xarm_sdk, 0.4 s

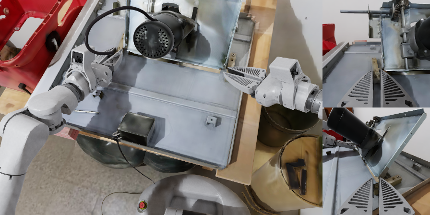R 671 -49 179, 50 76 -42, 83 -55 -1, 15. L 711 320 181, 89 -17 -43, -19 -98 0, 18. Camera 230 29 827, 42 15 -90, 17 -98 -9
right.set_servo_cartesian([670.8, -49.3, 179.3, -178.6, -65.4, 55.2])
right.set_gripper_position(103)
left.set_servo_cartesian([710.9, 320.4, 181.2, -179.6, -64.3, -11.1])
left.set_gripper_position(127)

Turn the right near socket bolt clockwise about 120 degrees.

right.set_servo_cartesian([671.0, -51.6, 176.1, -179.1, -64.9, 55.1])
right.set_gripper_position(69)
left.set_servo_cartesian([710.9, 320.4, 181.1, -179.6, -64.3, -11.2])
left.set_gripper_position(121)
